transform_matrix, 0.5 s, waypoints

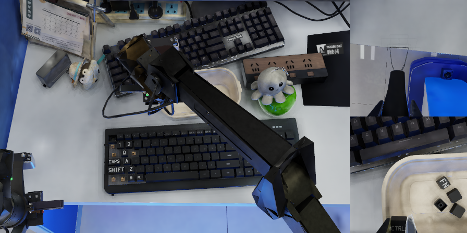R 444 48 84, 41 0 -91, 4 -100 1, 14. L 185 310 86, 18 2 -98, 7 -100 -1, 23. Camera 4 4 878, 43 3 -90, 0 -100 -3
right matrix: 0.909 0.036 0.415 0.444 0.039 -0.999 0.003 0.048 0.414 0.013 -0.910 0.084; gripper: 0.014
left matrix: 0.981 0.074 0.181 0.185 0.072 -0.997 0.021 0.310 0.183 -0.008 -0.983 0.086; gripper: 0.023

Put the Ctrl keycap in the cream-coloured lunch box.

right matrix: 0.917 0.051 0.396 0.473 0.051 -0.999 0.011 0.027 0.396 0.010 -0.918 0.055; gripper: 0.010
left matrix: 0.980 0.075 0.182 0.185 0.073 -0.997 0.021 0.310 0.183 -0.008 -0.983 0.086; gripper: 0.000
